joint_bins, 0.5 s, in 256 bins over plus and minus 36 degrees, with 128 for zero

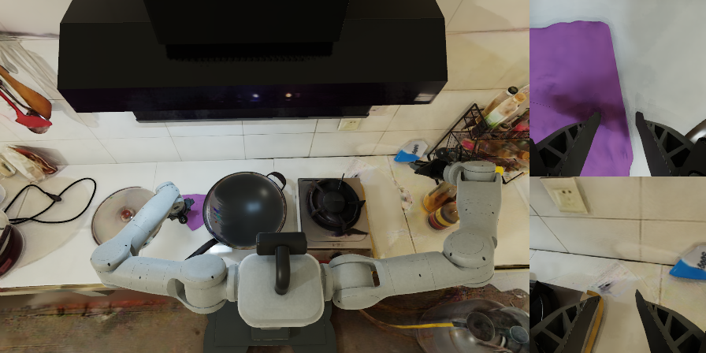R joints -99 25 72 -67 96 23 52, 462 -550 310, 64 30 -71, 26 -95 -17, 42. L joints 39 -12 -13 -97 36 -30 -57, 362 409 24, 11 7 -99, -53 84 0, 41. Camera -131 46 1276, 48 -1 -87, -1 -100 1

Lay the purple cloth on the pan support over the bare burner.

128 128 128 128 128 128 128 130 130 127 129 132 131 127 132 130
